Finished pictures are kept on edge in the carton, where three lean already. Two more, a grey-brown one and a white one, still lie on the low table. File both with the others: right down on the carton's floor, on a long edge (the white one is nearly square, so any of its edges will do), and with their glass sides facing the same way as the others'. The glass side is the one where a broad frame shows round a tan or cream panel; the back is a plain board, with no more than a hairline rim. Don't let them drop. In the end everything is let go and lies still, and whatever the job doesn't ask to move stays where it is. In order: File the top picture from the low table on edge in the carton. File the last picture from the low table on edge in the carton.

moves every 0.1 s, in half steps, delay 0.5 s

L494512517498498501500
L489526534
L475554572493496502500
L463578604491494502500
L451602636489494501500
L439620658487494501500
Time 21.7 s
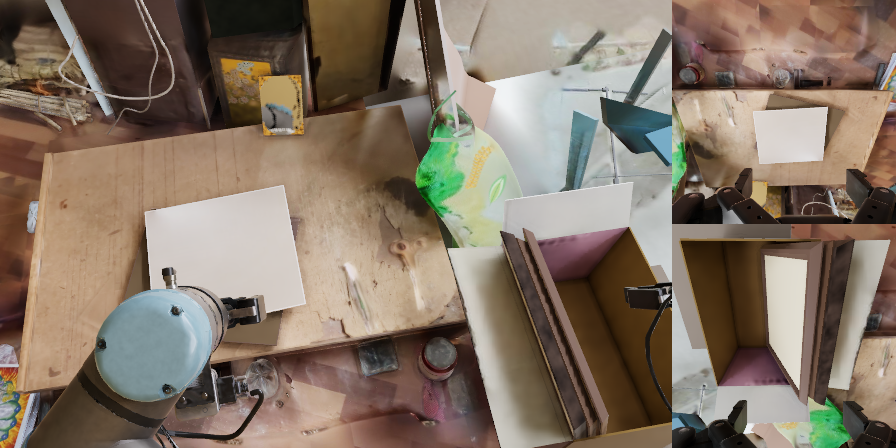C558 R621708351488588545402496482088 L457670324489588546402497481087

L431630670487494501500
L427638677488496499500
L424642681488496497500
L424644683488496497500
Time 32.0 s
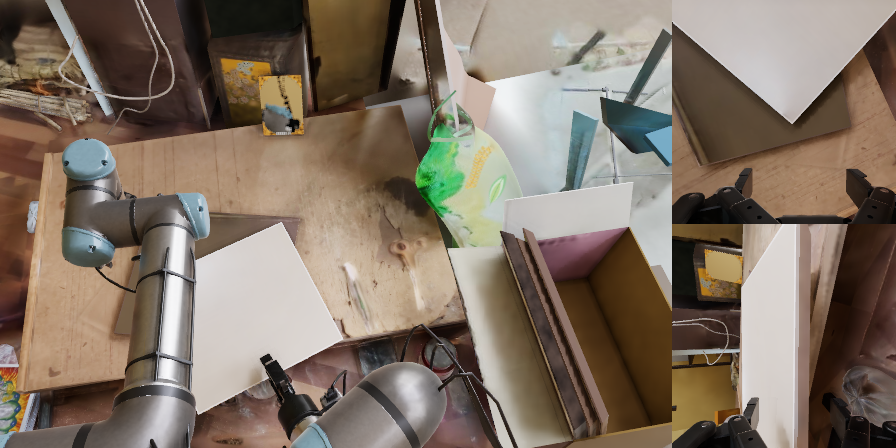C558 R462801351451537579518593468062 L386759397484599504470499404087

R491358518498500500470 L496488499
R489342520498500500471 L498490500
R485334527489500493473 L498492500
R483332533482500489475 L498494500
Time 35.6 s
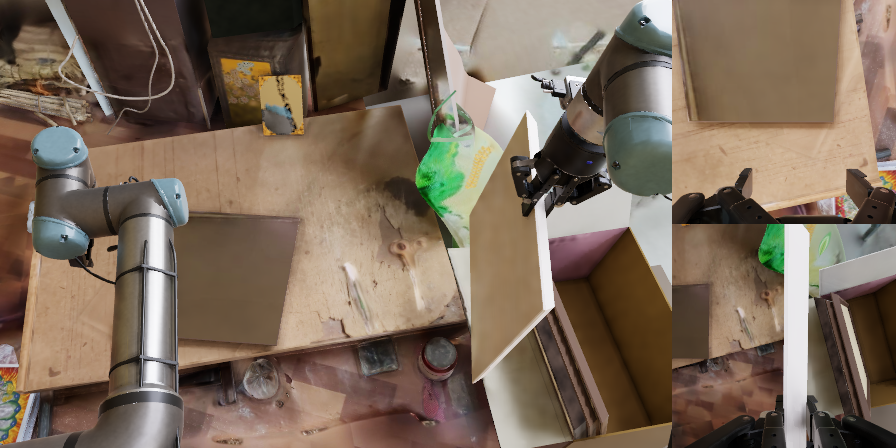C558 R572675366490599498599510493021 L379751393483598501493500400087

R636622494501480473490
R586648493502488476490
R547638495503494482490
R524620496502496486490
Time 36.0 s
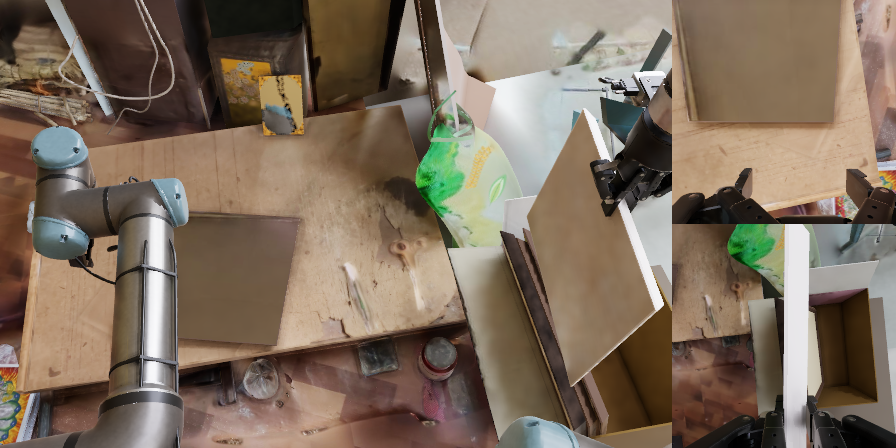C558 R600673365500600497600500508021 L379751393483599501493500400087

R511582497502498490490
R505550497
R500526498
R500510500
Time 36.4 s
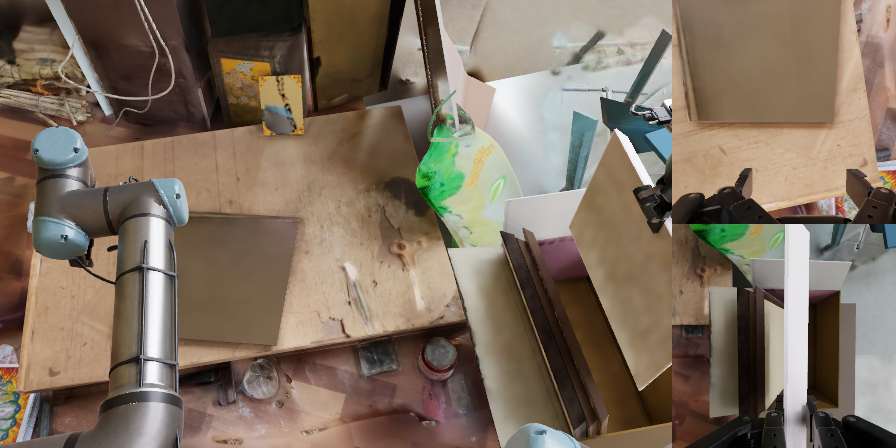C558 R618685365511599497598489517021 L379751393483599501493500400087

hold
hold
hold
hold
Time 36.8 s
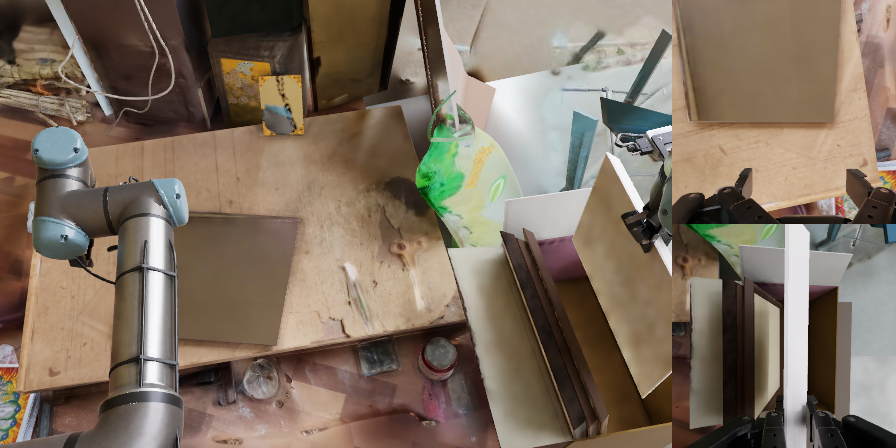C558 R621697365516599498597485518021 L379751393483598501493500400087

hold
hold
R502520500
R502542500
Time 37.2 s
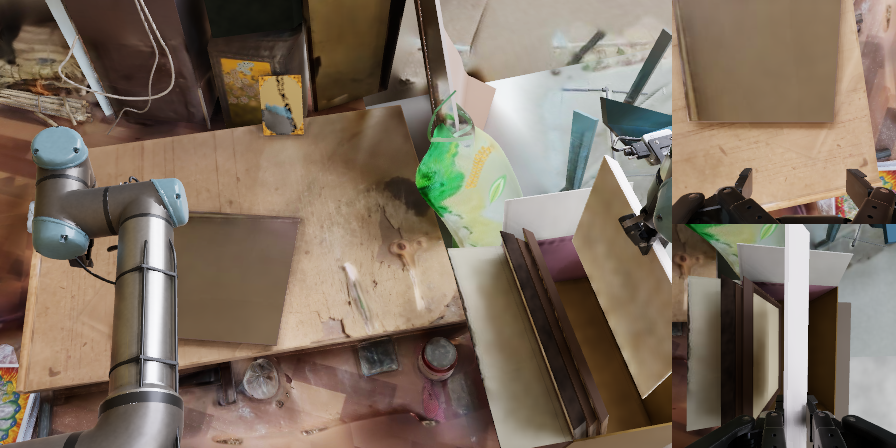C558 R621698365516599499597484518021 L379751393483599501493500400087

R504592499499500496490
R506636500500500494490
R507676498500502492490
R507706498501502490490
R507724498501502490490
R507734496501500488490
R507724496501500490490
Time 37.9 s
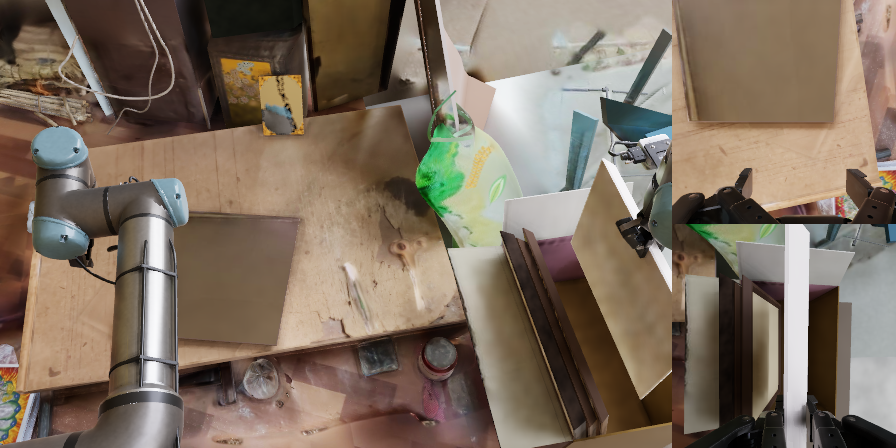C558 R621703365517599499597483518021 L379751393483599501493500400087

R505710495502500490490
R503672495502500492490
R501636496501500494490
R499600496
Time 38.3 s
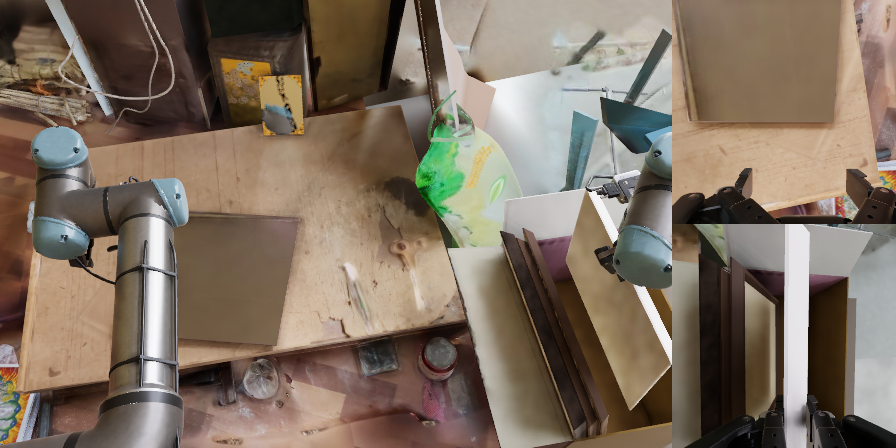C558 R622725365521598499596480517021 L379751393483599501493500400087

R497576495
R497550497
R499532498
R499520498
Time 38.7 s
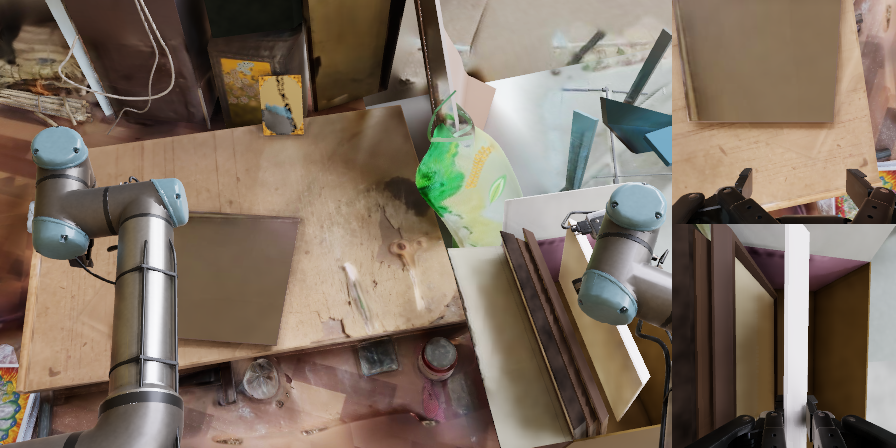C558 R623750365525597500595475517021 L379751393483599501493500400087

R499512498
R499508498
R499506498
R500504498
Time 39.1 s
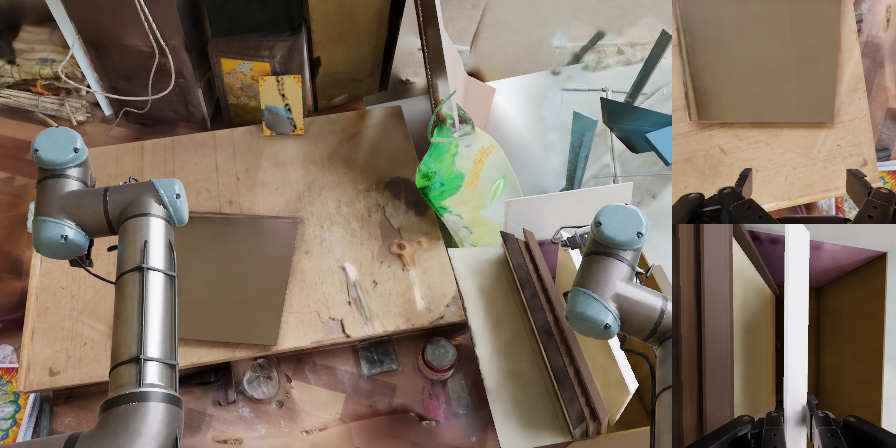C558 R623759365526596500595474517021 L379751393483599501493500400087

hold
hold
R500502500
R500504500
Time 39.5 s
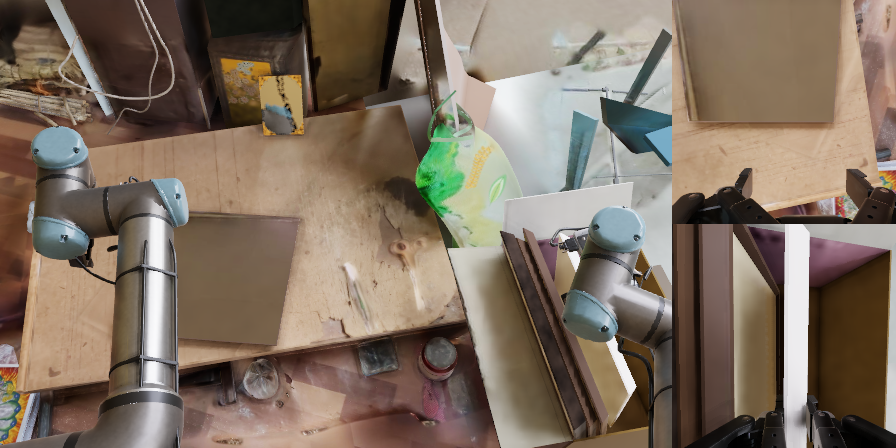C558 R623761365526596500595474517021 L379751393483599501493500400087

R500506500
R500506500
R500506500
R500506500
R500506500
R500506500
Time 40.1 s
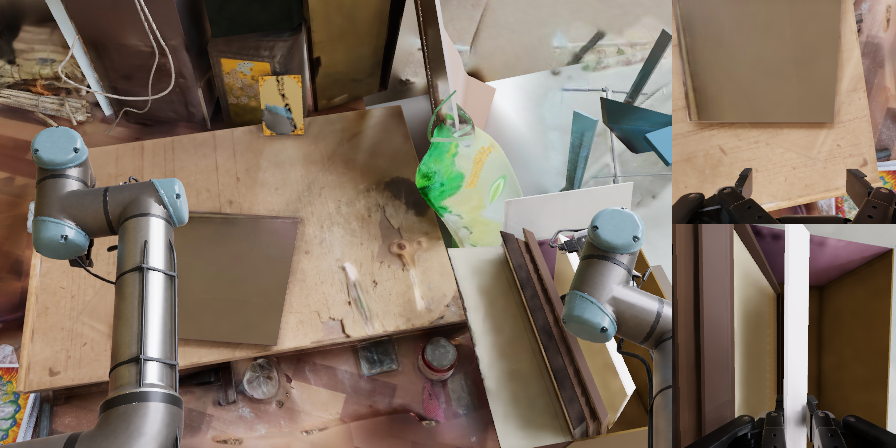C558 R622762364526597500595474517021 L379751393483599501493500400087

R500506500
R500506502
R501506502
R501506502
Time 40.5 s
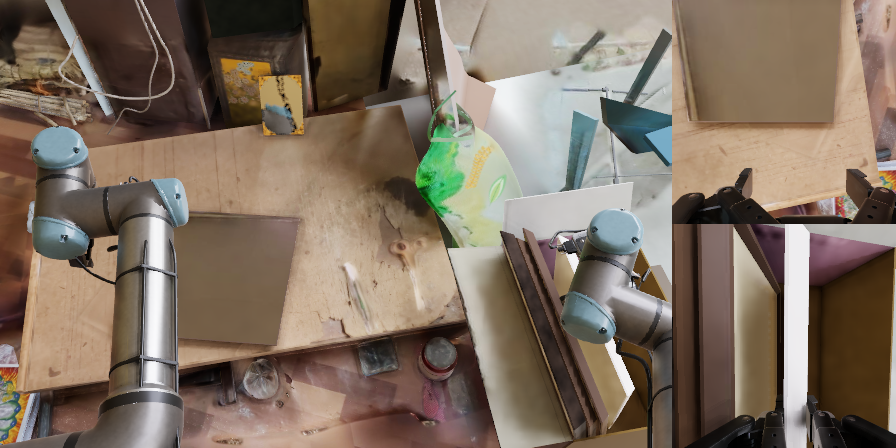C558 R622762364526597500595474517021 L379751393483599501493500400087

R500508500
R500506500
R500506500
R500506500
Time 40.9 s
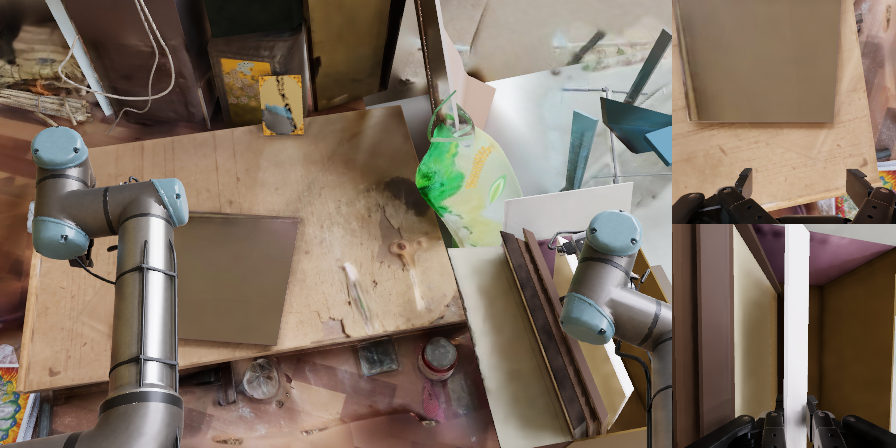C558 R622763364526597500595474517021 L379751393483599501493500400087

R500500500
hold
R499498498
hold
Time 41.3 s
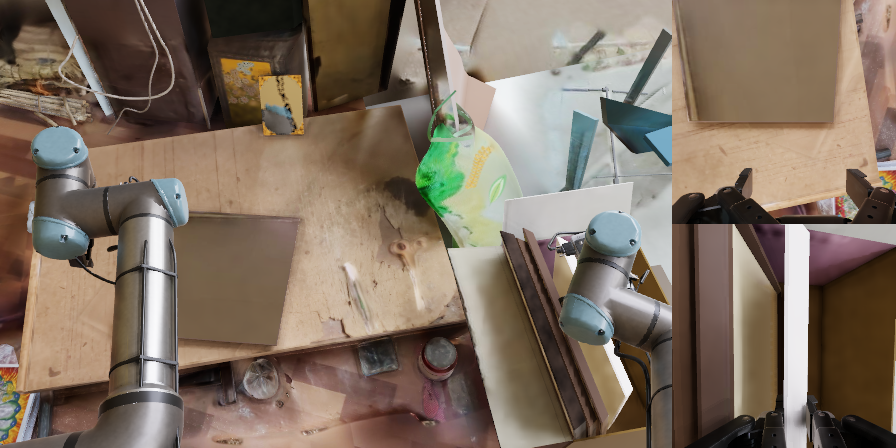C558 R622764364526596500595474517021 L379751393483599501493500400087

R494498499500500500521 L496514509
R488500497500500500521 L493528521
R485500496500500500521 L487560542
R480500497500500500521 L480588561
R478494496500500500514 L475620580
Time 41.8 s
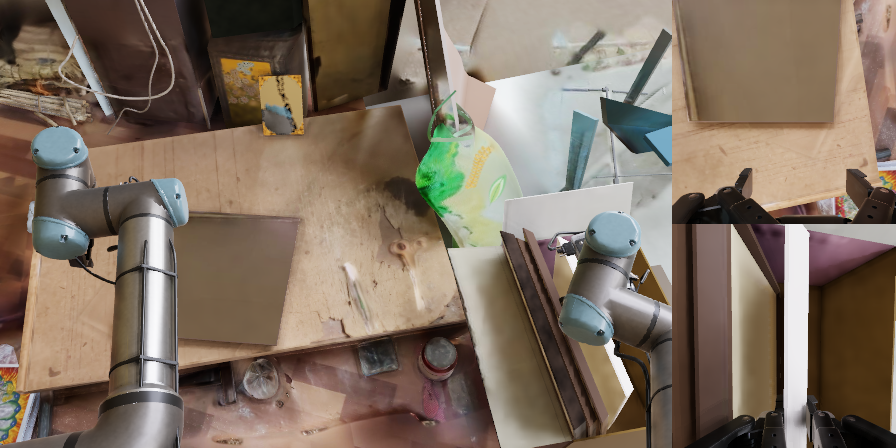C558 R623764365527596500595474517021 L379751393483599501493500400087

R476488496 L469642595
R469476494 L469646597
R463468492 L470642593
R461458492 L474618578
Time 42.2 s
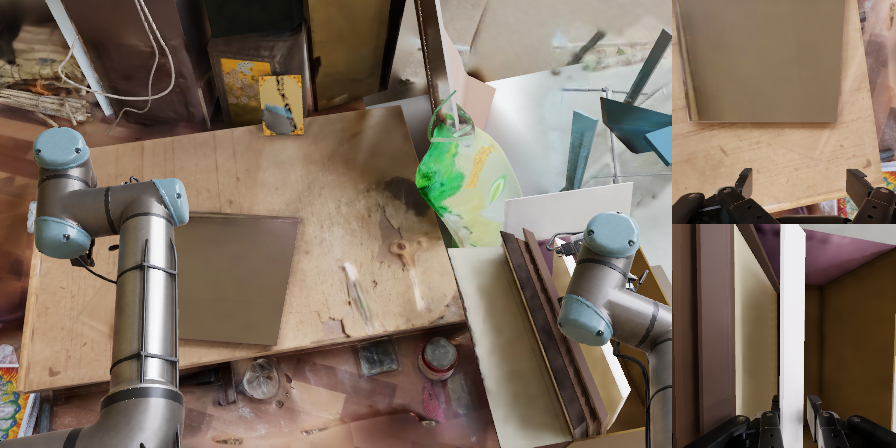C558 R622764364527596500595474517035 L378754395483599501493500400087

R460450494 L480596561
R466438495500500500527 L485566542
R470428496500500502527 L492542525
R474400497500500502527 L495524513
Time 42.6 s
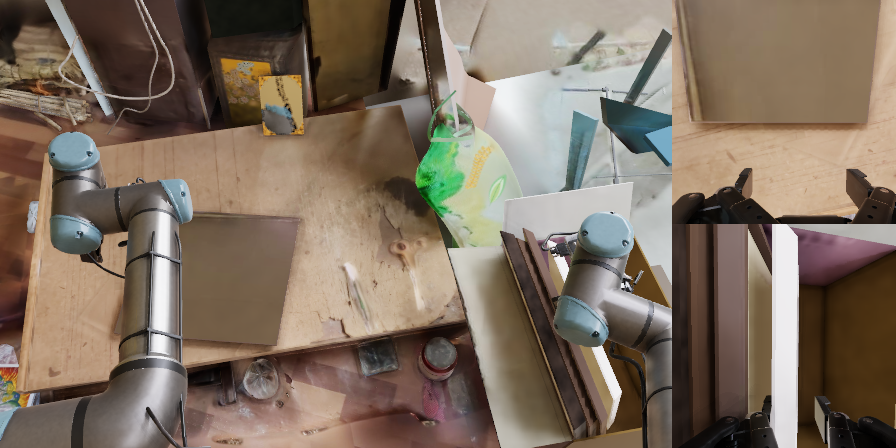C558 R619763364527596500595474517042 L375769406483598501493500400087

R478374496500500502527 L498512508
R482376497500500500513 L499506504
R484384498 L500504502
R488418497
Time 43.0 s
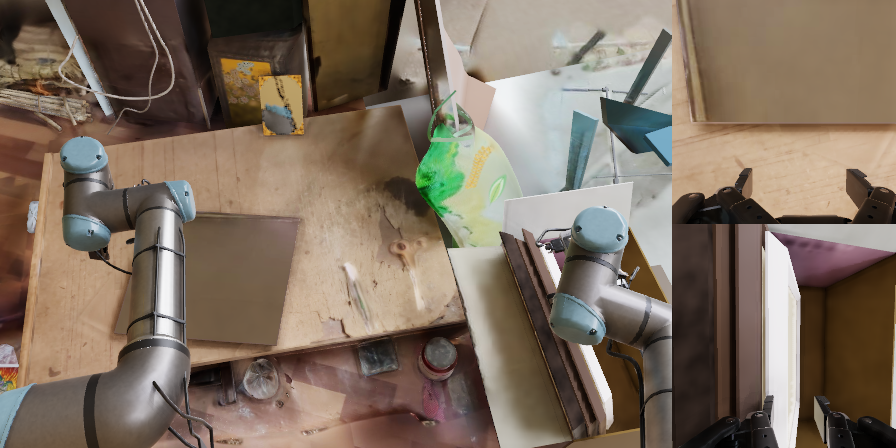C558 R615758363527596500595473517041 L373781414483598501493500400087

R492446498
R496470499
R496484499
R498490500
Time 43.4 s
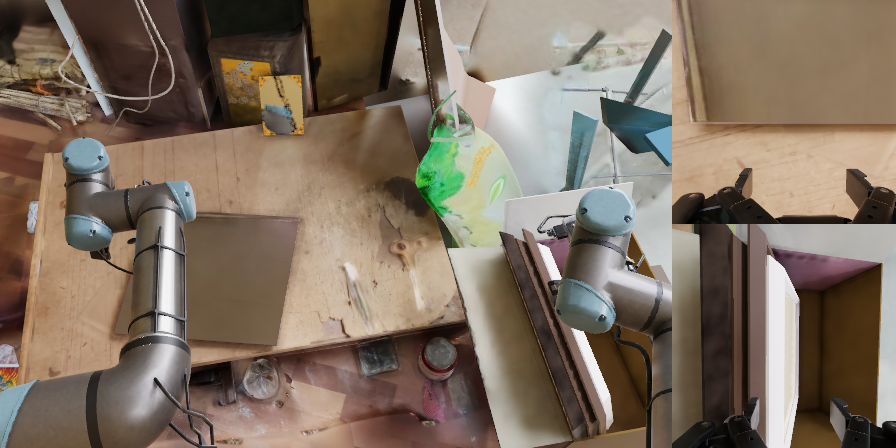C558 R613745363527596500595474517068 L372783415483598501493500400087

R498494500
R498496500
hold
hold
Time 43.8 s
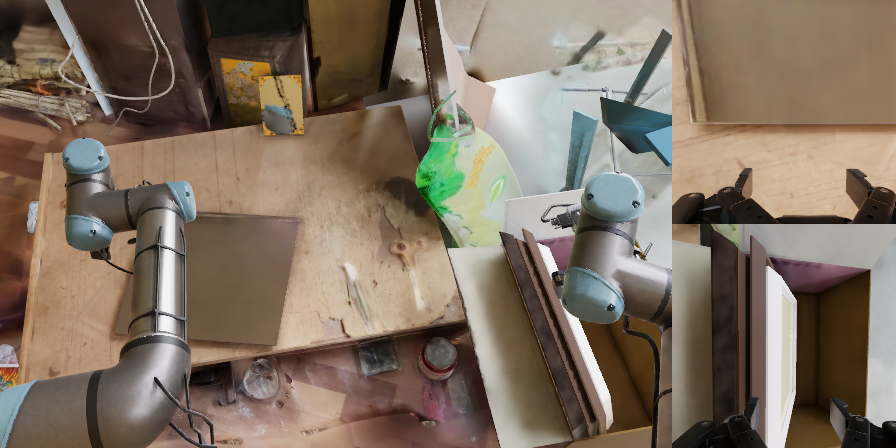C558 R612737362527596500595474517068 L372783415483599501493500400087

hold
hold
hold
L498516500
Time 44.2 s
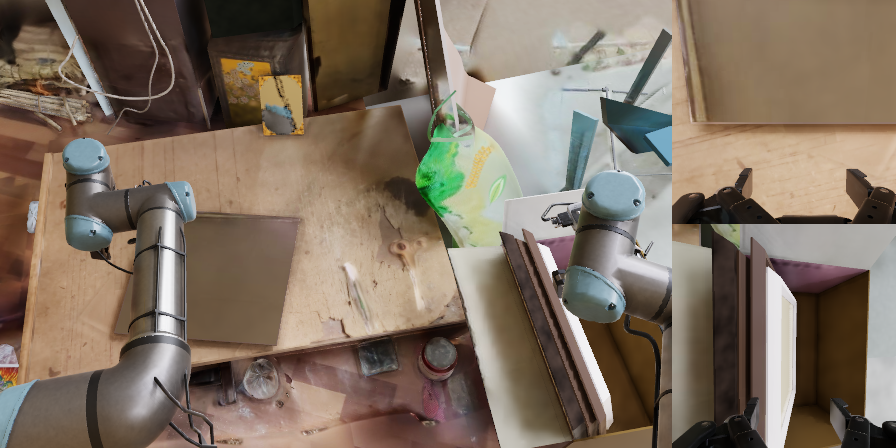C558 R612736362527596500595474517068 L372783415483599501493500400087

L496534501
L491572502498498500500
L487606501
L489628501
L492640500
L496624499
L500604498
L517572496
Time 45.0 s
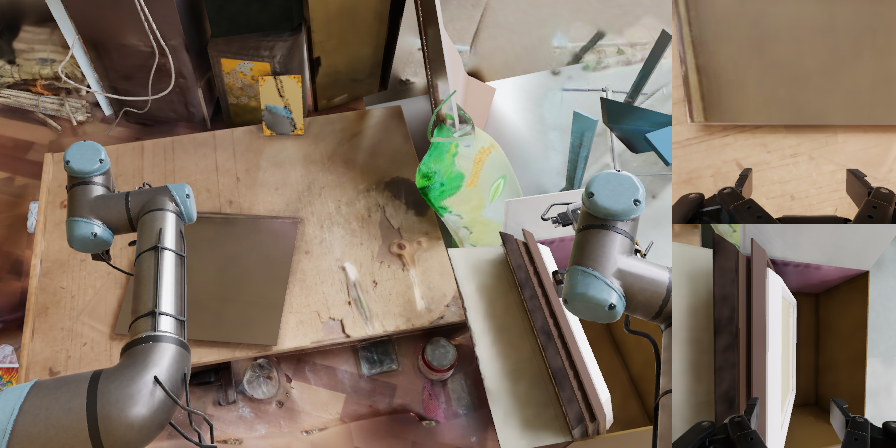C558 R611736362527596500595474517068 L372787415483598501493500400087

L534546496
L553526493
L568514491
L591504484
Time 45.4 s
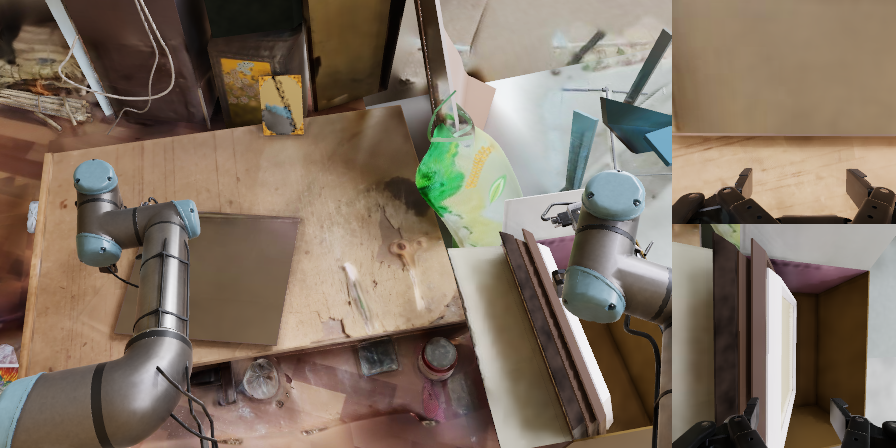C558 R611736362527596500595474517068 L371801415483599501493499400087

L611496479501498502500
L633498472
L646498470
L655498468500496500500
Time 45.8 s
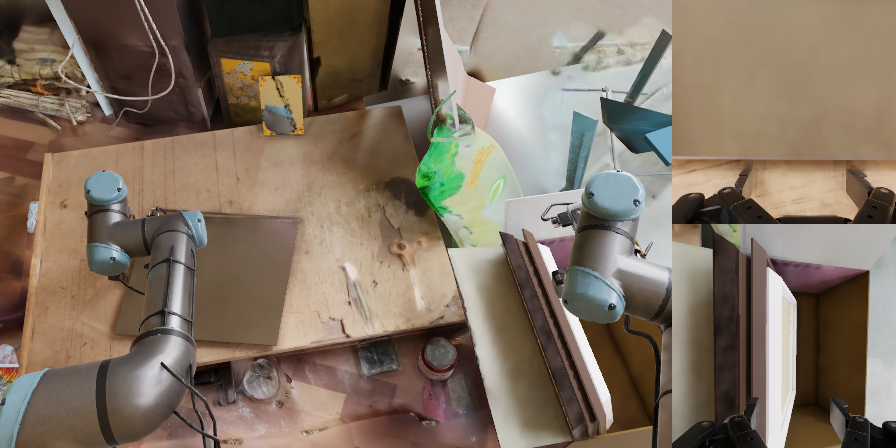C558 R611736362527596500595474517069 L374809414483599500494499400087

L659496467
L662496465
L664496466
L664496466500496500500
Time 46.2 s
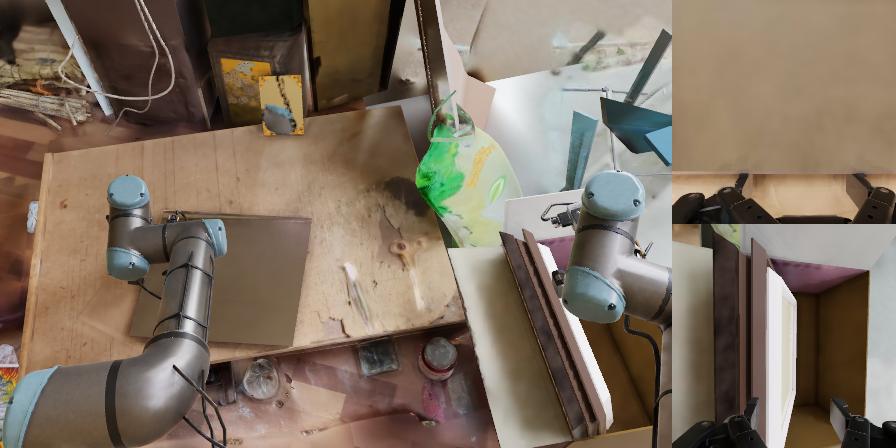C558 R611737362527596500595474517069 L386809412483598500494499400087

L664498466
R481506501505506503500 L663498468
R462512505509510504500 L663498468
R419526508518524509500 L663498468500498500500
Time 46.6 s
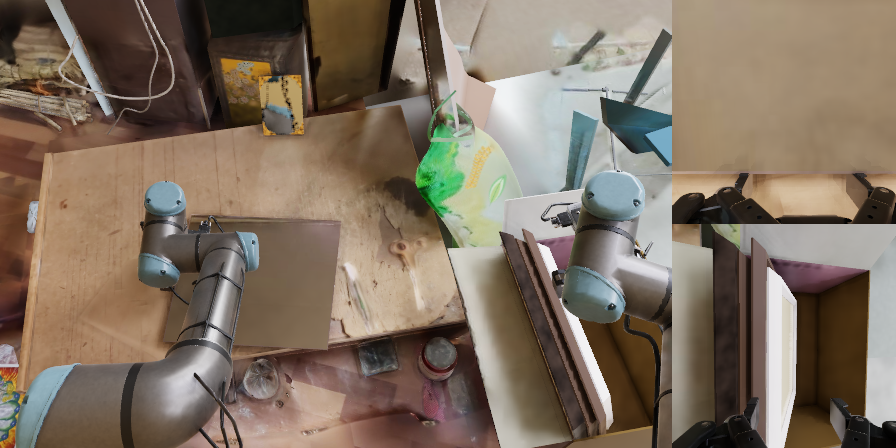C558 R611737362527596500595474517069 L407809408482598500496499400087

R383536511526534511500 L663496470
R348552514533544515500 L648496472500496500500
R320562518541552519500 L630498476
R304574516545558524500 L594488481
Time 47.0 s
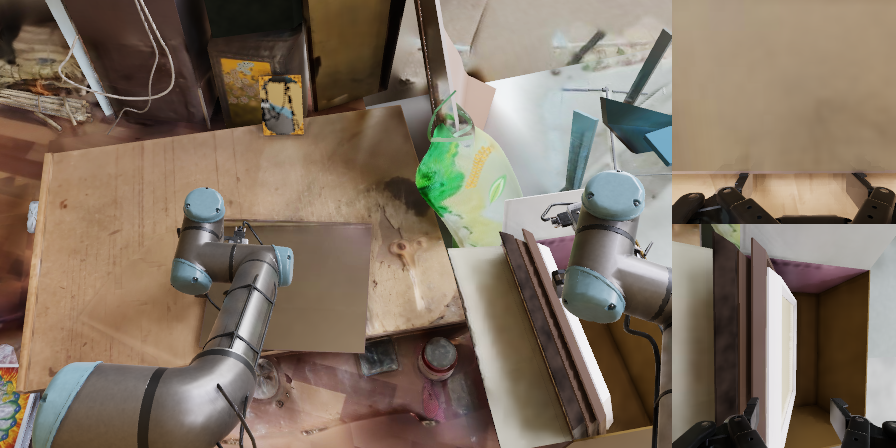C558 R611737362526596500595474517069 L424808404482598499497499400087

R295580511549560527500 L559476486
R292588504554564532500 L535460492
R292594498557564535500 L519446497
R296602491559566542500 L494420500
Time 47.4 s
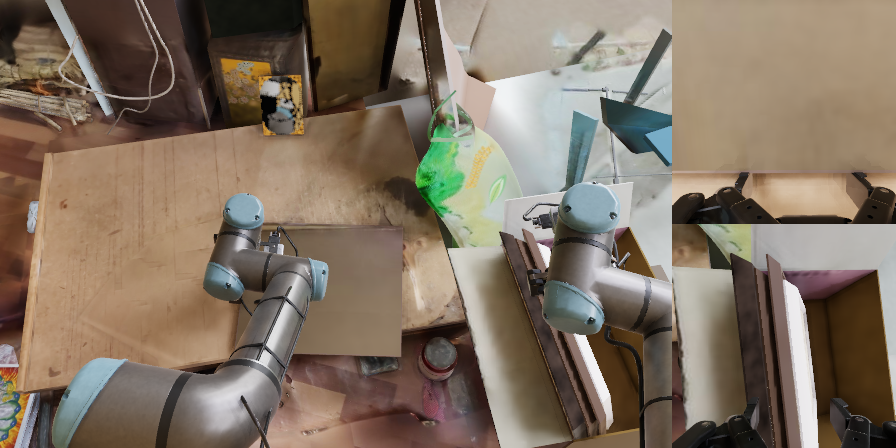C558 R599741364523597506597477502069 L442808401482598499498499400087

R298606483562566547500 L469398507
R303610472565566554500 L421382511
R308614461567564561500 L377374514
R317610449565562566500 L343368517
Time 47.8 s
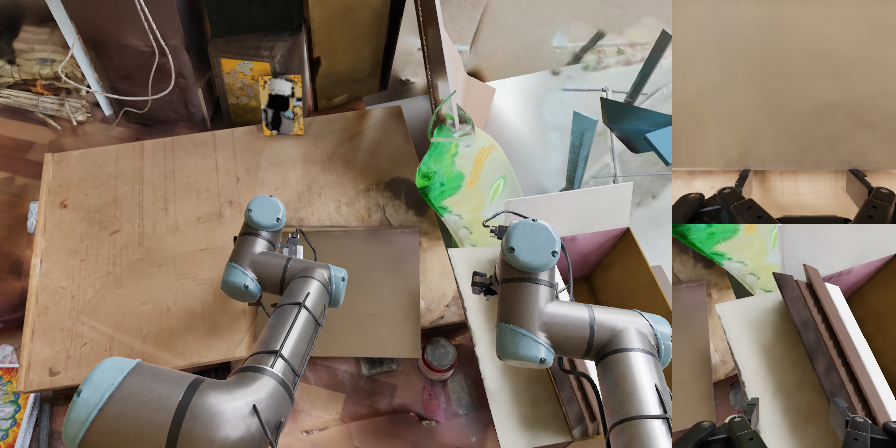C558 R575751366516596521596489474069 L451806399482598499499499400087

R326604439564560570500 L321366520
R336594431562556574500 L313364520
R341586426559552575500 L309362521
R344582423559550577500 L307360520
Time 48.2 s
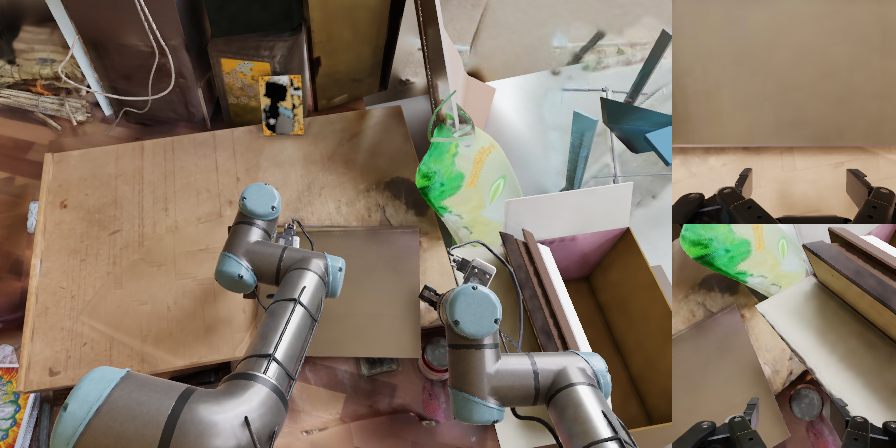C558 R551763365508590542585516450069 L448795399482598499499499400087

R345582421560548581500 L305360520
R355582421558544579500 L314370516
R365582424557540577500 L323382514
R393568435547532566500 L355404510
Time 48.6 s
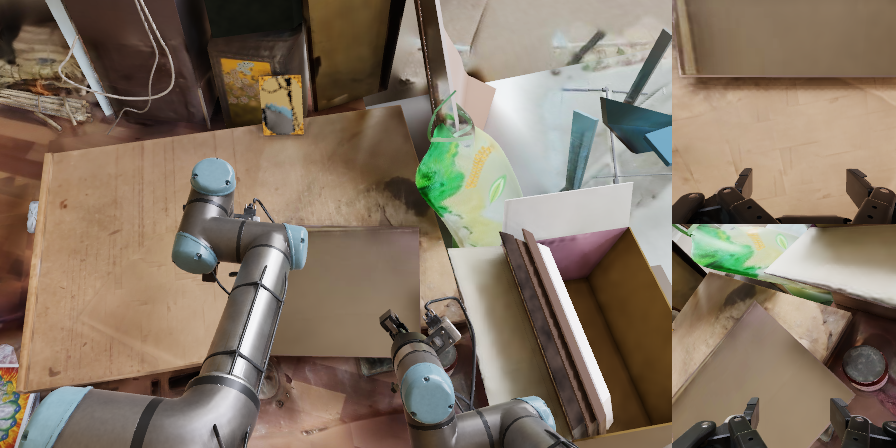C558 R529777360499576565561552440069 L428780401482598499499499400087

R417556446538526553500 L384424507
R448538462526516536500 L422450505
R469522476517510523500 L454470503
R485512488509506513500 L475484502
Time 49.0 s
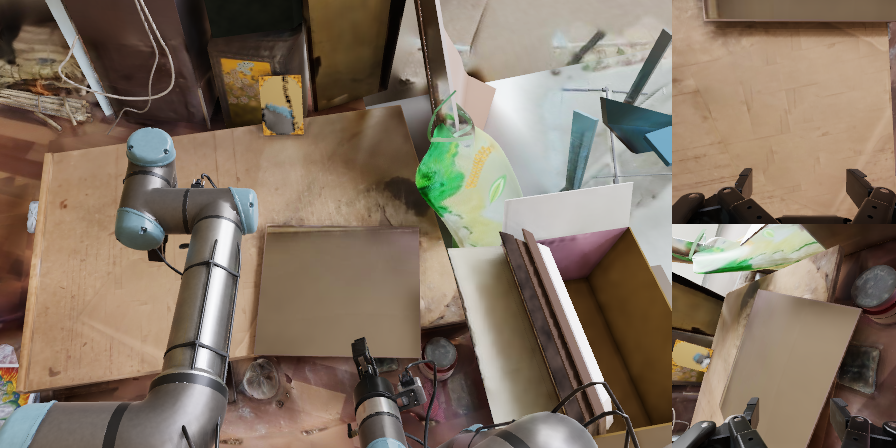C558 R510786352493557582529580447069 L405763404482598499499499400087

R493506494505502505500 L487494501
R497502497 L493498502
hold
hold
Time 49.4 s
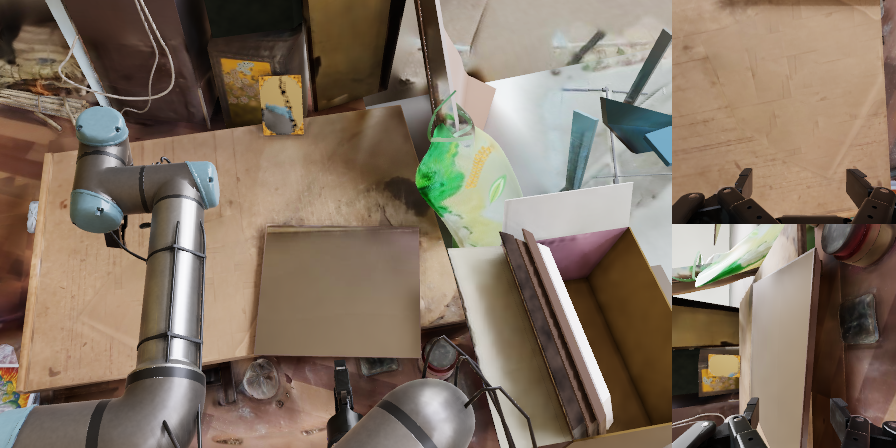C558 R499793345491540591504592460069 L390753405482598499499499400087

hold
hold
hold
hold
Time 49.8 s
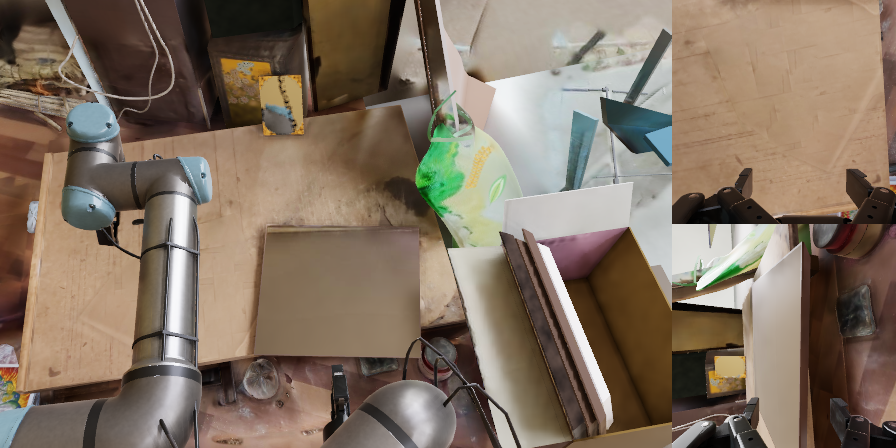C558 R498795344491537592500593463069 L388752405482598499499499400087

R502514515
R503530528498502500500
R507556560499504498500
R509576587499506498500
R508572603
R506560611
R505542602
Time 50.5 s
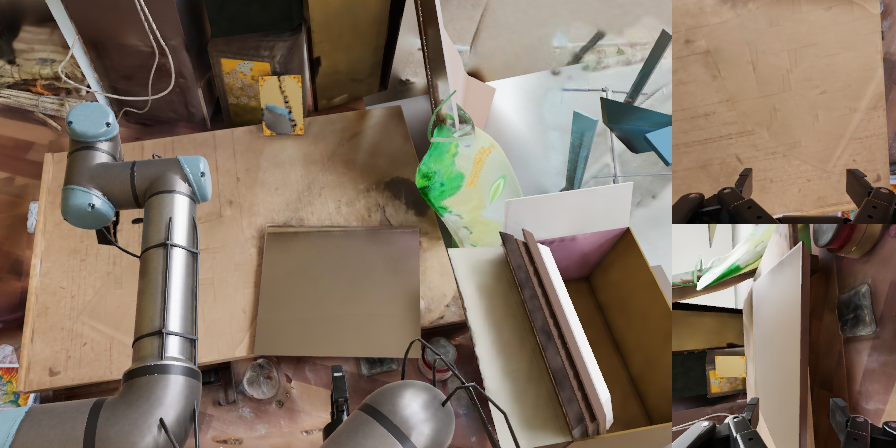C558 R498795344491537592500593463069 L387752405482598499499499400087

R504528590
R503518567500500500460
R503510546500500500460
R501504527500500500460
